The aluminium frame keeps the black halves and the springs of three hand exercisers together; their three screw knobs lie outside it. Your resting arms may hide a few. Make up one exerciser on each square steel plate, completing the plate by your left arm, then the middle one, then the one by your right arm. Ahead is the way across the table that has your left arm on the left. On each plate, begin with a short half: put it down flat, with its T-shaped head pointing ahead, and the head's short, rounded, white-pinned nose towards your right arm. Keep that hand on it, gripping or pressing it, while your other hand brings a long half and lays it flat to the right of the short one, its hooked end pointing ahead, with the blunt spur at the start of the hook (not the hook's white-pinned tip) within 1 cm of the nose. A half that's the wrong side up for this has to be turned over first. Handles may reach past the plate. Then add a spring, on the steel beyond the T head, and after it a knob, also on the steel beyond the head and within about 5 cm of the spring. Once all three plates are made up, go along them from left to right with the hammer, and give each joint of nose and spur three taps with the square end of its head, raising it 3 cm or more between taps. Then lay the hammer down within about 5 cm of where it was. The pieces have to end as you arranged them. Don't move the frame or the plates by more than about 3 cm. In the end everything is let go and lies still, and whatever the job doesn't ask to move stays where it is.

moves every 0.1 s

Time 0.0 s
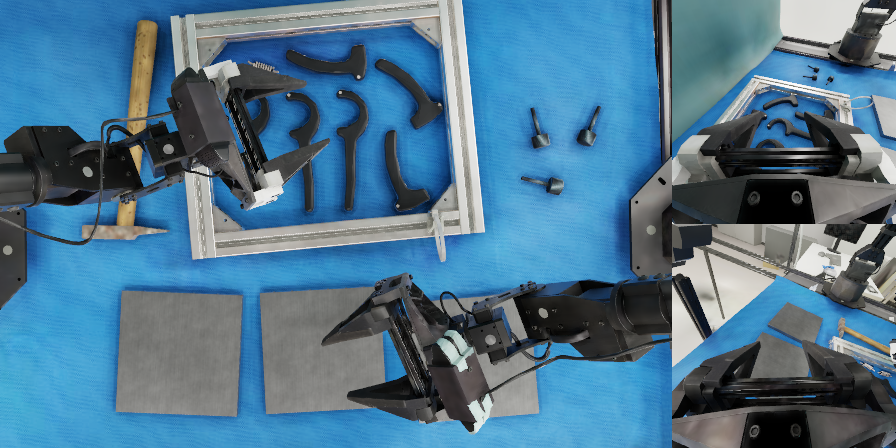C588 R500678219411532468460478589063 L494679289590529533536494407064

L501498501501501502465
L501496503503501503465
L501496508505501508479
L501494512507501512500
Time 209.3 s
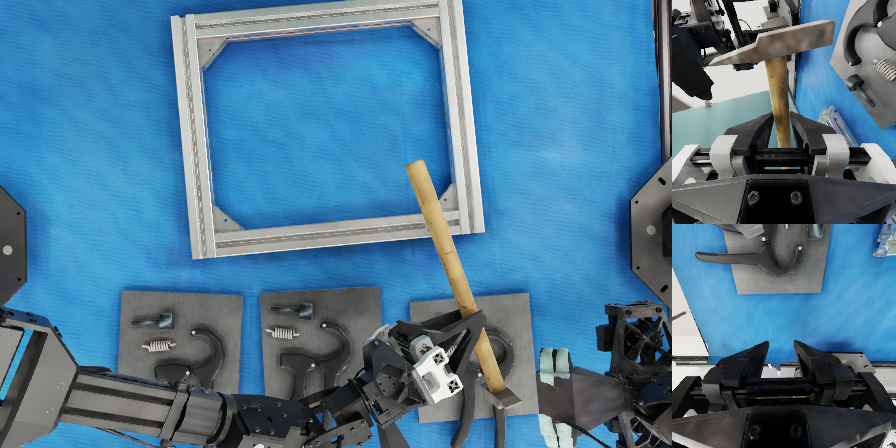C588 R575686220501600501492499600037 L536675234585521548475597502022

L500496499
hold
hold
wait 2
L501505500503500503490
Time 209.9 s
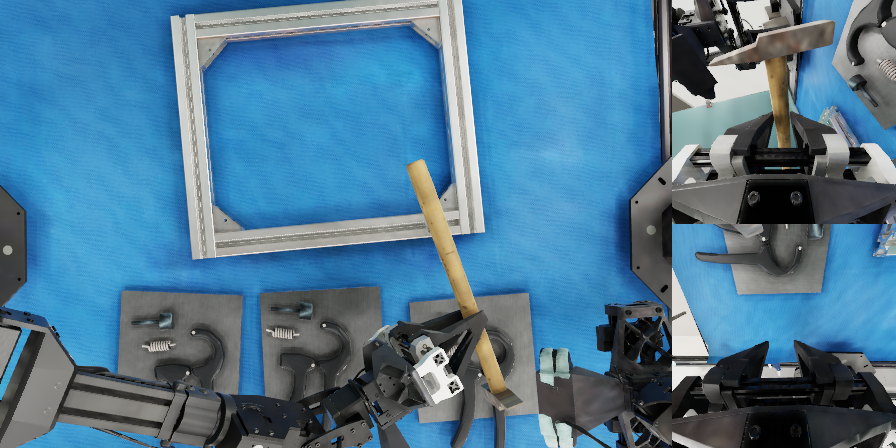C588 R575686220501600501492499600037 L536674234585521548475597502022

L502509500505500504490
L503511500506500505490
L502513500505500505490
L504511501507499505490
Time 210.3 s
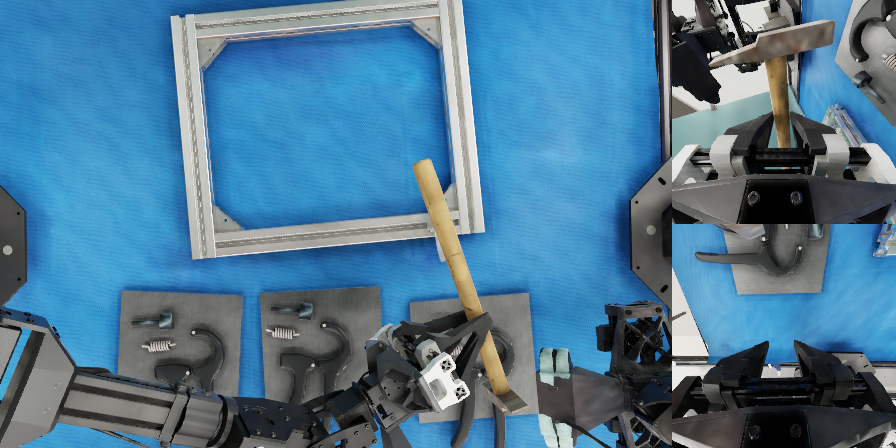C588 R575686220501600501492499600037 L537673234585521548472596507022

L505507501508499506490
L504508501506499505490
L502511500503499503490
L500514501502500502490
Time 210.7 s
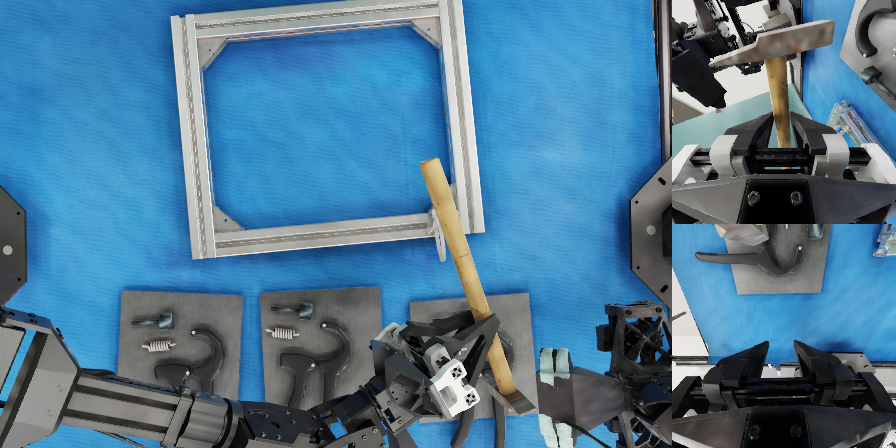C588 R575686220501600501492499600037 L538671234584521550470595511022

L500515501502500503490
L500515502502500503490
L499516500502500503490
L499513500
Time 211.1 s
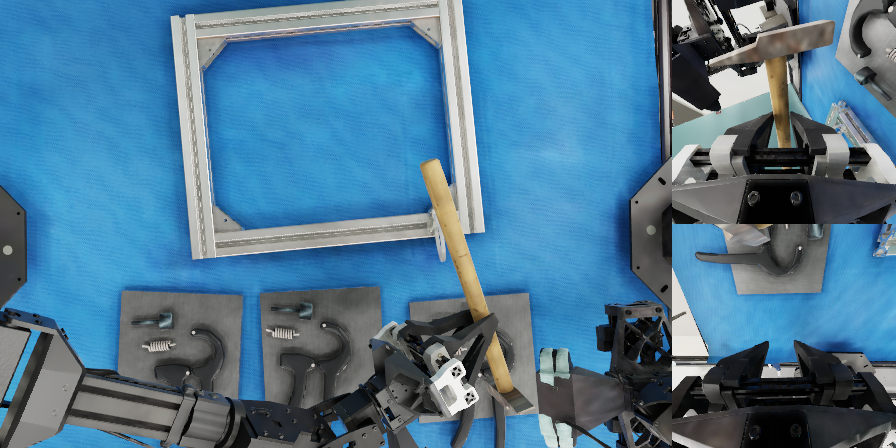C588 R575686220501600501492499600037 L538673234584521550469594512022

L500508501
L500505500
hold
hold
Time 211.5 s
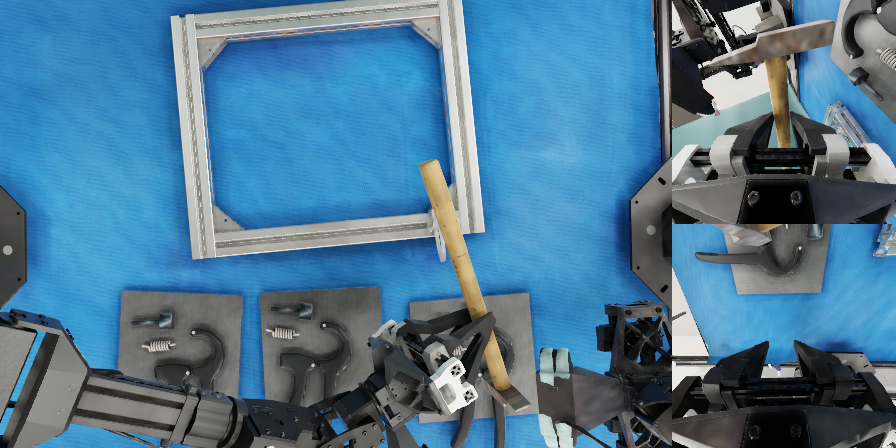C588 R575686220501600501492499600037 L538675234584522550467594513022

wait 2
L499505501
L498511501
L498520501
L498528501
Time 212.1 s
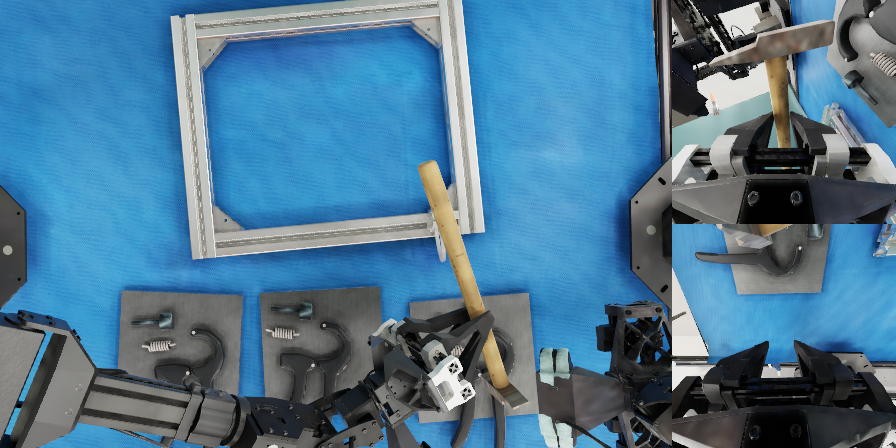C588 R575686220501600501492499600037 L538678234584521550468594513022

L499533500
L500534500
L500522500
L500510499
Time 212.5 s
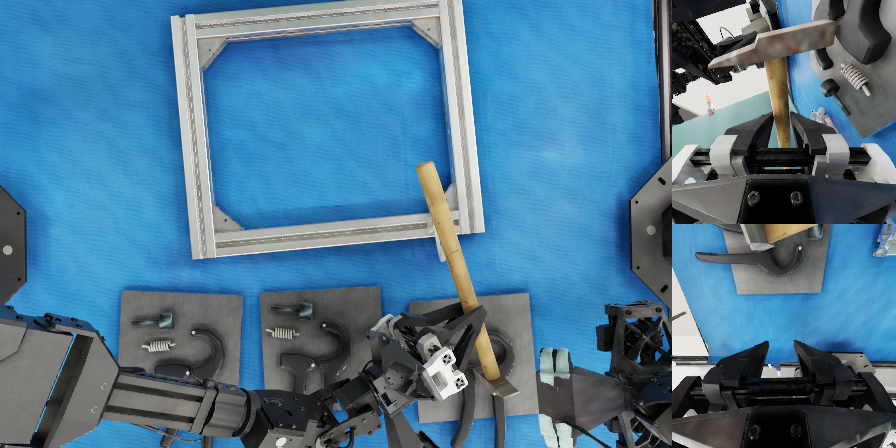C588 R575686220501600501492499600037 L538686235584521551469594513022

L499494499
L497478499
L498465499499501500490
L499452499
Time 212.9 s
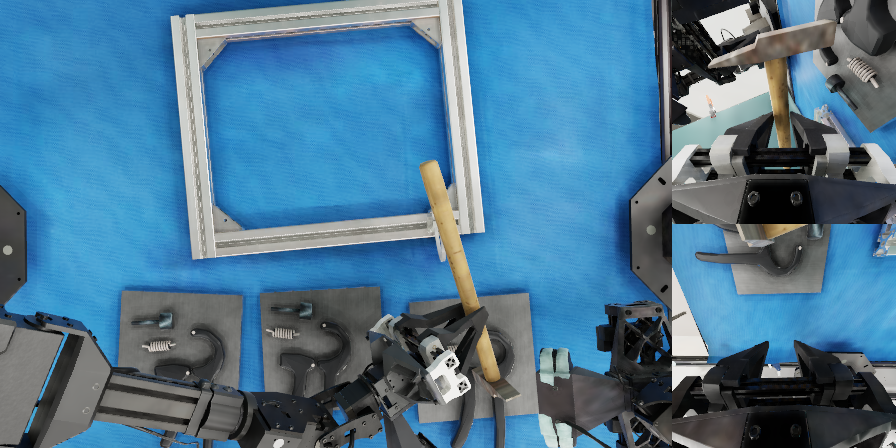C588 R575686220501600501492499600037 L538682234583522551467593514022

L500454499498500497490
L499463499498500497490
L498490499498500499490
L498510499499500500490
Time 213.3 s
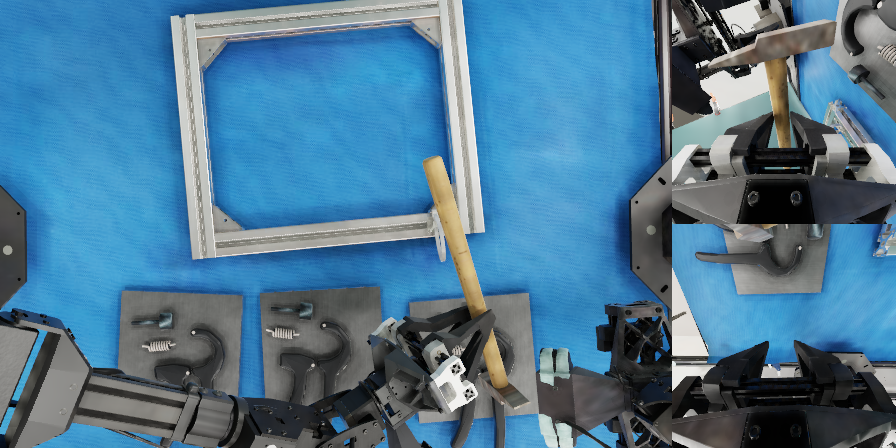C588 R575686220501600501492499600037 L538675235583522551467594514022

L498511500
L498520499
L498525499
L499532500
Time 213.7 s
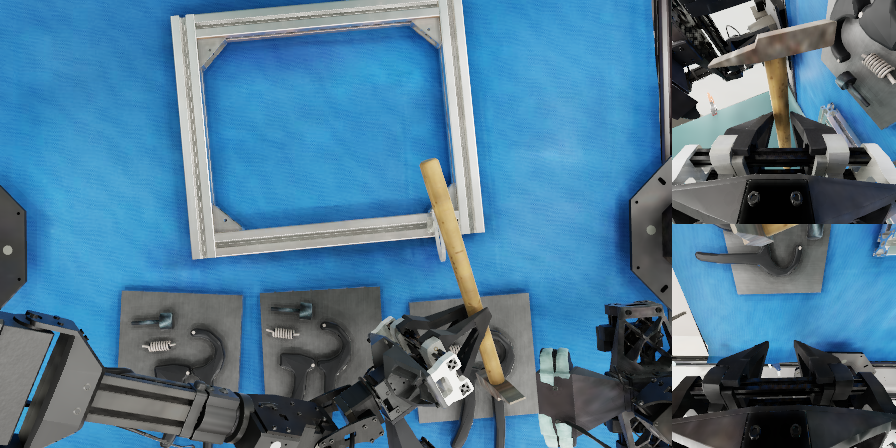C588 R575686220501600501492499600037 L538681235583522551468594513022

L501533499
L500522498
L500510498
L498494497500501501490
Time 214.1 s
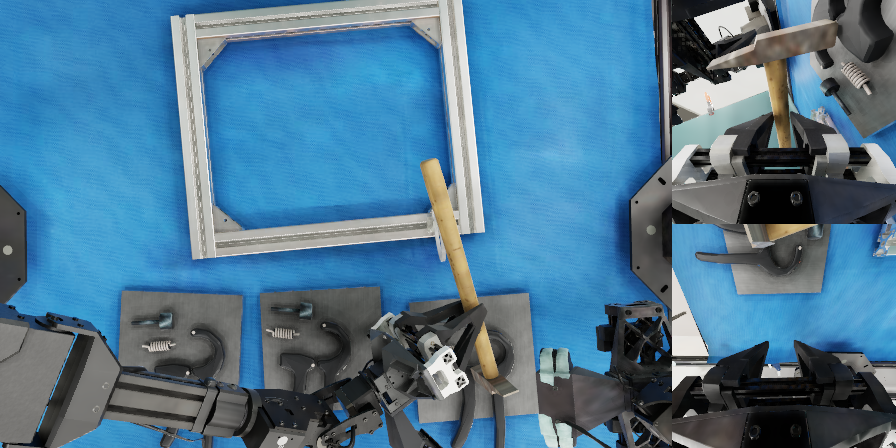C588 R575686220501600501492499600037 L538686235583521552469594513022

L497478497
L498463498499501500490
L499451498498501498490
L500454498497501497490
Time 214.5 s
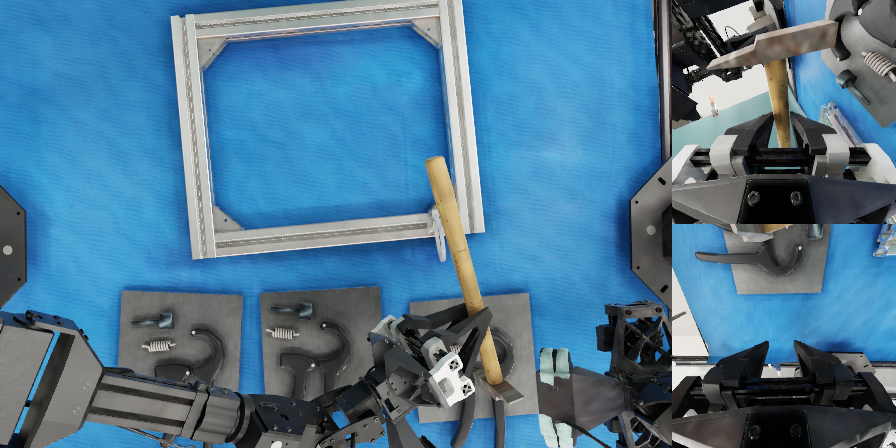C588 R575686220501600501492499600037 L538678235583522551467593514022

L499463499498500497490
L498491499499500499490
L497512500499500501490
L498512499
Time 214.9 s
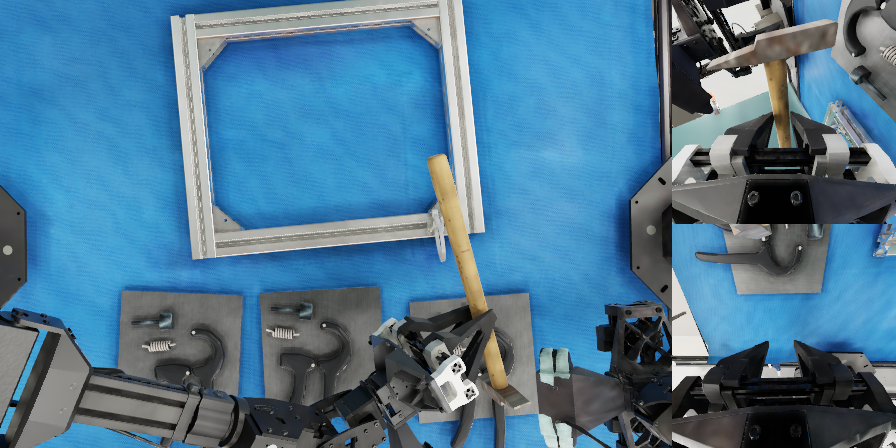C588 R575686220501600501492499600037 L538675235583522551468594513022

L498520500
L498527500
L499531499500501500490
L500533499
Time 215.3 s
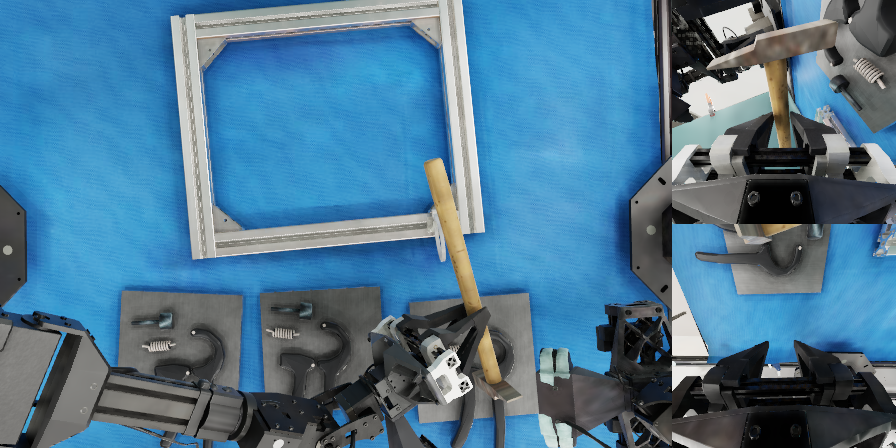C588 R575686220501600501492499600037 L538684234583522551467594513022

L499523499
L499512499
L498492499500500500490
L497476499
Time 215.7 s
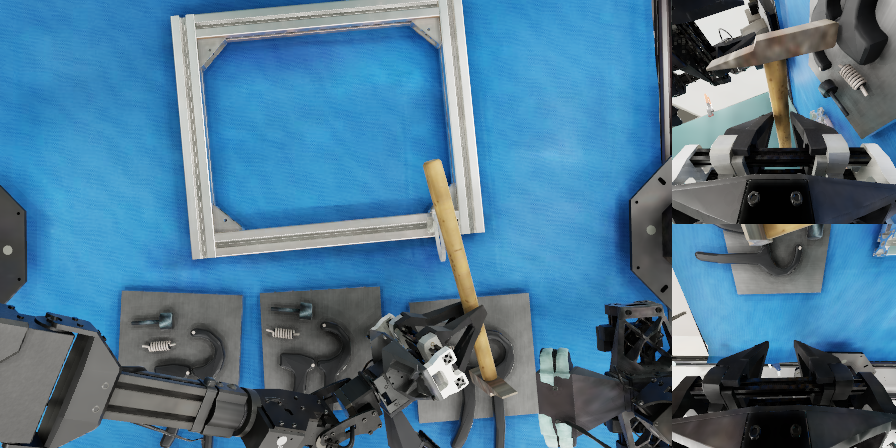C588 R575686220501600501492499600037 L538686235583522551468594513022

L498462500
L500449499498500498490
L500455499498500497490
L500465499498500498490
